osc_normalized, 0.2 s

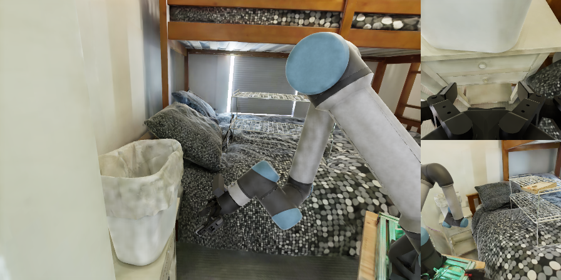R 554 220 -16, 54 45 -71, 61 -79 -4, 85. Camera 182 630 475, 60 -73 -33, -76 -65 3

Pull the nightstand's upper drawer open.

[-0.034, 0.038, -0.028, 0.003, -0.040, 0.044, -1.00]
